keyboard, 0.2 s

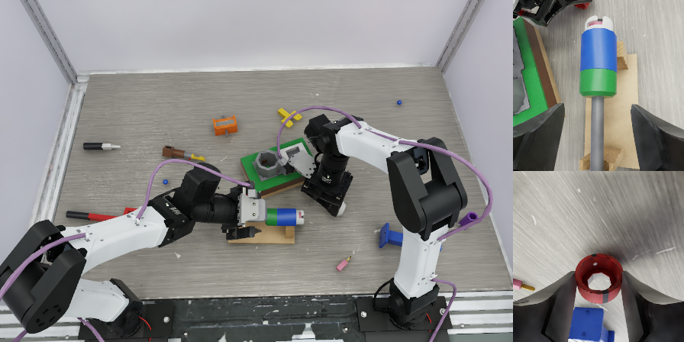R 189 930 451, -7 99 -13, 46 15 88, 42. L -3 854 389, 87 47 14, -1 30 -95, 64. Camera 959, -1 86 51, 100 1 0

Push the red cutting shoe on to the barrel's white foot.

R> x11
